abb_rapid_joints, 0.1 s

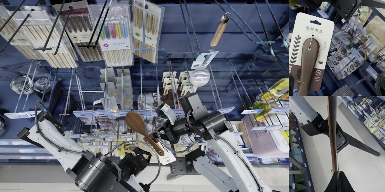R joints 28 48 58 -73 -48 -7, 83 -45 1079, -8 80 -60, 70 -38 -60, 2. L joints -123 59 65 -77 -37 26, -20 14 1066, 36 -55 -75, -48 58 -66, 95. Camera -102 -6 1707, 49 1 -87, 1 -100 -1
T_ROB_R: MoveAbsJ [27.8,47.8,57.6,-72.9,-48.0,-7.3], vmax, fine, tool0;
T_ROB_R: g_MoveTo 2.3;
T_ROB_L: MoveAbsJ [-123.4,59.1,65.3,-76.6,-37.1,25.8], vmax, fine, tool0;
T_ROB_L: g_MoveTo 94.6;

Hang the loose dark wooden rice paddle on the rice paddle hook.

T_ROB_R: MoveAbsJ [35.9,52.2,56.7,-65.8,-46.6,0.5], vmax, fine, tool0;
T_ROB_R: g_MoveTo 0.0;
T_ROB_L: g_MoveTo 95.0;
